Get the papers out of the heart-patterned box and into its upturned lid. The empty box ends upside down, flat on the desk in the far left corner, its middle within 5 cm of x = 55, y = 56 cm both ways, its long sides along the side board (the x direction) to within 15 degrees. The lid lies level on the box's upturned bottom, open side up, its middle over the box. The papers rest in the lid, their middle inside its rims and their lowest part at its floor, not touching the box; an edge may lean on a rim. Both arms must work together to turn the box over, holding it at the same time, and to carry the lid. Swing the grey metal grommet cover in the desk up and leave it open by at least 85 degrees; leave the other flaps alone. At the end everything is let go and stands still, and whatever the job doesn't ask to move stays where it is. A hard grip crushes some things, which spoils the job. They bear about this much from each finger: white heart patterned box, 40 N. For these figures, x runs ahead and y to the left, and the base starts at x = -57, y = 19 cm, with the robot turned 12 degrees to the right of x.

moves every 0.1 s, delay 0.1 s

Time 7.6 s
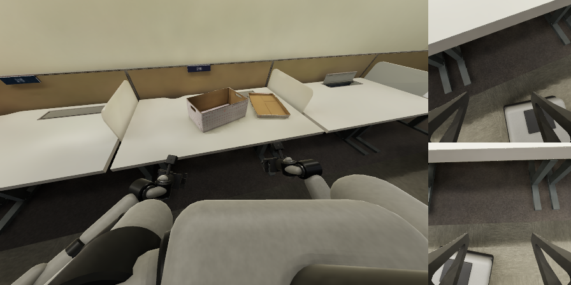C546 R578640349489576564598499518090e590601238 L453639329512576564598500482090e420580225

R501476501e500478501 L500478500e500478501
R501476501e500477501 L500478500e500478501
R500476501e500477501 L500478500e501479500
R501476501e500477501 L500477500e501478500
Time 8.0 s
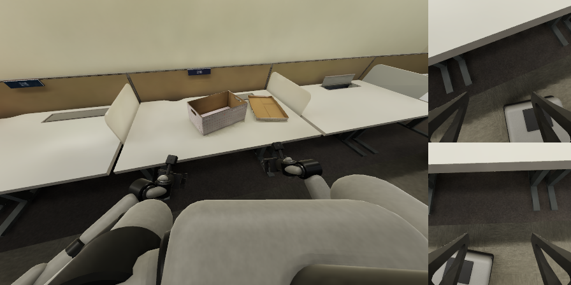C547 R576644342489576564598499518090e589605231 L452644322511576564598500483090e419584217

R501476501e500477501 L501477500e500478500
R500476501e500478501 L500478500e500478500
R500476501e500478501 L500478500e500478500
R501476501e500477501 L500478500e500478500
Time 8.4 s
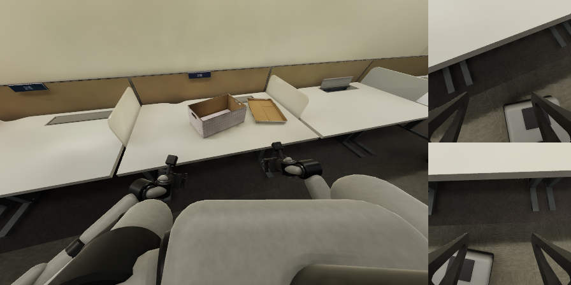C546 R577642346489576564598499518090e589603235 L453642326512576564598500482090e419582222

R501475501e500477501 L500478500e501478500
R501480501e500482501 L500482500e500483500
R500488500e500489501 L500489500e500490500
R500494500e500495501 L500495500e501496500
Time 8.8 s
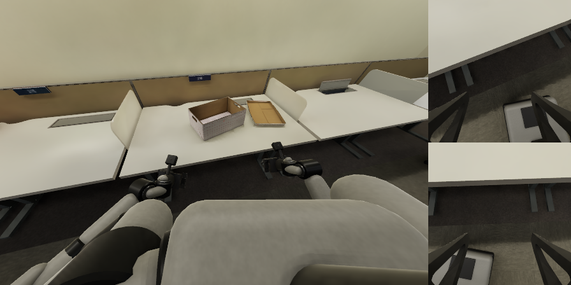C546 R577639349488576564598499519090e590600238 L452638328511576564598500483090e420579224

R501496501e500496501 Le502499499
R501497500e500497501 Le502499500
R500497501e500498501 Le501500500
R500497501
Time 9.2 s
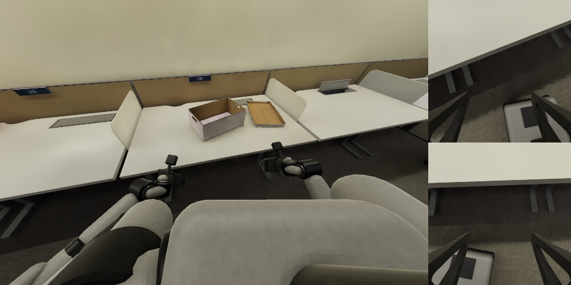C546 R577639349488576564598499519090e590600238 L453638328511576564599500483090e420579224

R501498500
R501498500
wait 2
R486495499498495498500 L493493503503503502495
R471491499496489496500 L487486507507507505495
R465486501497487495500 L488484508508510505500
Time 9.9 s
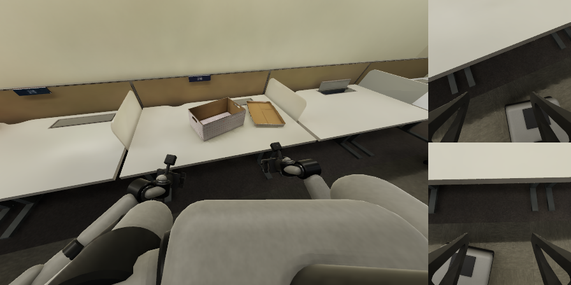C546 R571639347485579559597499525090e591599240 L449635330510573568598505480084e420577222

R471482504498488493500 L490487505507510504500
R469485501497488493500 L489486506508510504500
R469485502497488494500 L488486506507509504500e511505484
R470484503498489494500 L486487505507508504500e517511482
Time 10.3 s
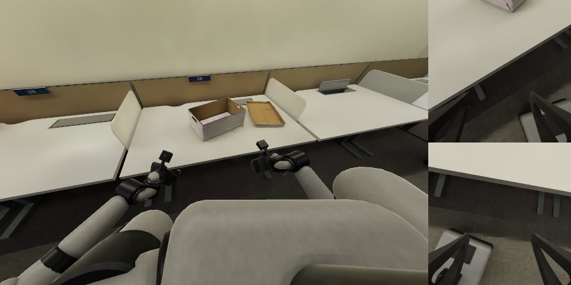C546 R557635347482583552591494542090e594596249 L445629333515566574593515468084e421576218

R469484503498488494500 L484484507508508504500
R470486502497489494500 L486482508509508504500
R471485504497489494500 L485484508508508504500
R469486504497489494500 L484483508509508504500
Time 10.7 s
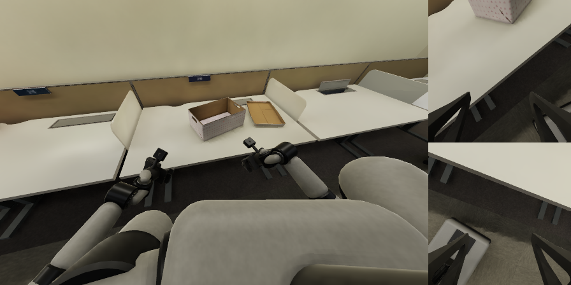C546 R545631346480587544581489557090e595593260 L439623336519558579588525460084e426579213

R469485504498489495500 L484483508508508505500
R469485505498489495500 L485484507508508505500
R468486504497488494500 L485483508509509505500e507505499
R467485504497488495500 L485485507508509504500e508508501
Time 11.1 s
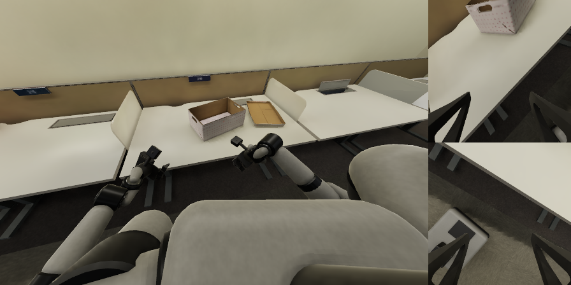C546 R532628345480591536570487570090e592588273 L433617339525550583581537454084e428581212

R466483504498488495500 L483482509508508505500
R466484503497488495500 L485481509509509505500
R466484503497488495500 L485481509508509505500e505509508
R467483505498489495500 L485483508508509506500e507512510
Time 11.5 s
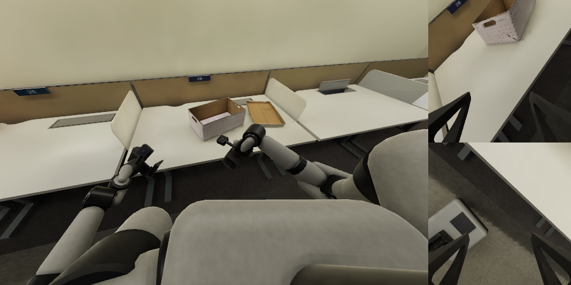C546 R518624345481594528556487582090e586579287 L427611342531542585572548450084e429583213

R464484503498488495500 L485480510510509505500
R465484502498488495500 L485483508508508505500
R463484501496487495500 L486484508507509505500
R462484501496487495500 L487482509508510506500e499507520
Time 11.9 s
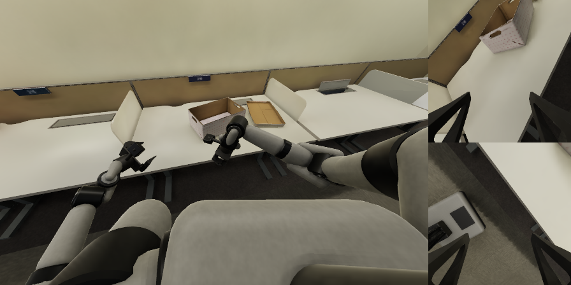C546 R506621344485597520541488590090e578567299 L421605345538533587563559450084e430586218

R463483502497488496500 L486483509508509506500e500508521
R461482503498487497500 L486481509509508505500
R461484502497487496500 L485482508508509505500
R462483502498487495500 L486483508507509506500
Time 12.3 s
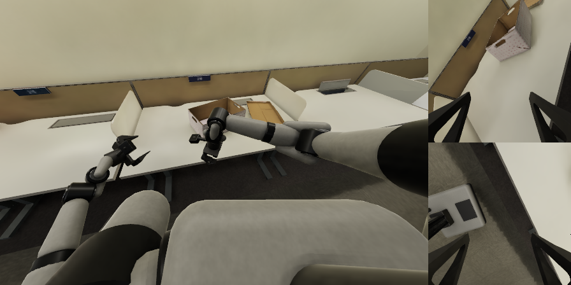C546 R493617344489599511525492597090e565551308 L415599348545526585553569451084e427587226

R461482502499487496500e454444509 L487480510508510506500
R461484500498487496500e452446503 L487480510509510506500
R465482501498489496500 L487482508508508506500
R474486500499492497500 L492486505505505504500
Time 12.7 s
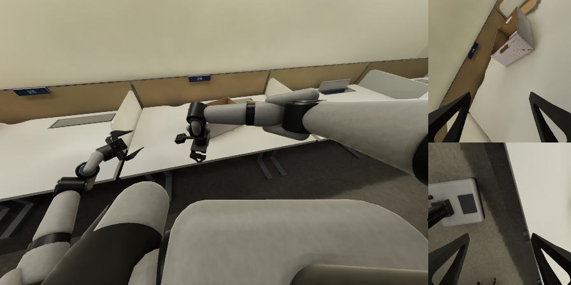C546 R479612344494600505509495599090e550535310 L409593351553520583542578454084e423584234

R479491498499493498500 L498492503501503502500
R482494499499493498500 L501497501
R483492501499494497500
R482492498499494498500
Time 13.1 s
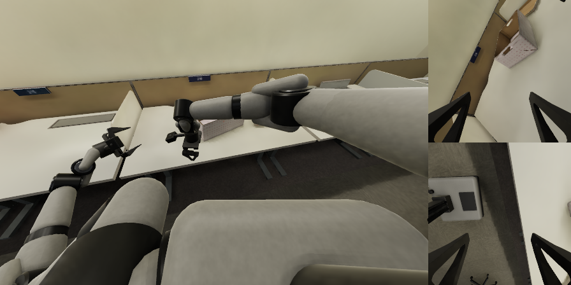C546 R473611344497600502501498600090e540529309 L409591352554520582540580455084e421583237

R485493498500495499500
R489495499499496499500
R491496500499497499500e486490494
R491496500500496499500
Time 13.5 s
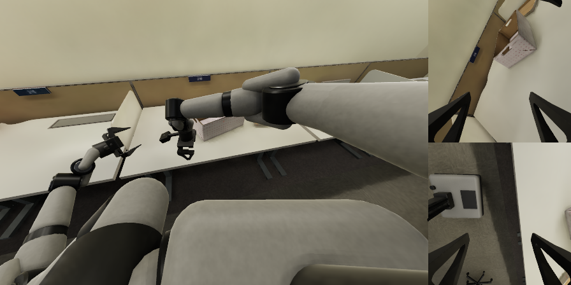C546 R469609344499600501496499600090e534525307 L409592352554520581539579454084e421582237

R489495497499496499500
R490496497499497499500
R494496499
R497498499
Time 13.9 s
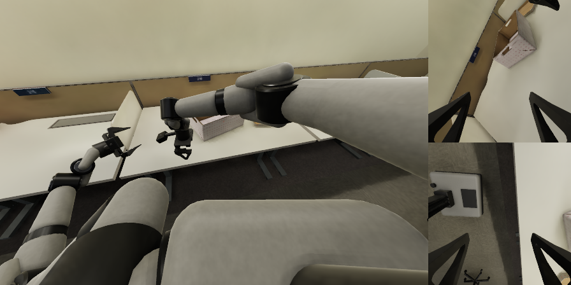C546 R467609344500600500493500600090e531524305 L409592352555520581539580454084e421582237

R498498499
R498498499
R498498499
R499498500
hold
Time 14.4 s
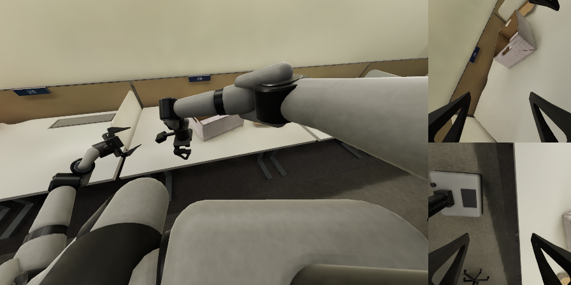C546 R466608343500600500492500600090e530523305 L409591352555520581539580454084e421582237

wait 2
B505503498
B509505495
B513507494
B516509494
B517510493
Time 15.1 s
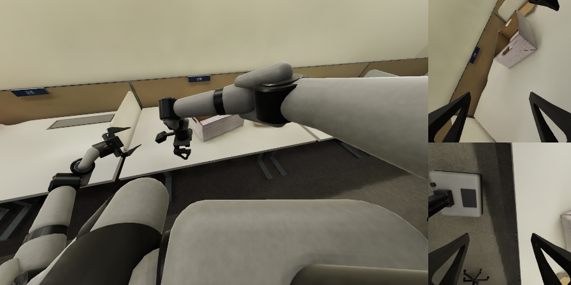C546 R466608345500600500493500600090e530523306 L409591353555520581539580454084e420582238

B517510493
B518510493
B518510493
B518509493
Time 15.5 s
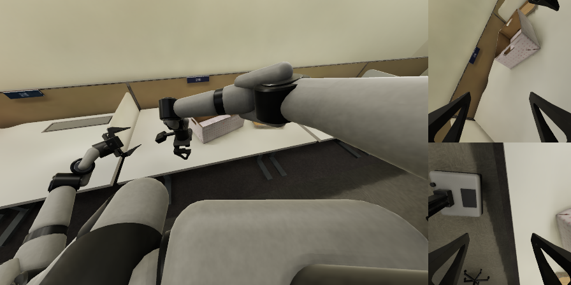C545 R463607344500600500493500600090e527522305 L406590353555520581539580453084e417581238

B518509493
B517509493
B517510493
B517510494
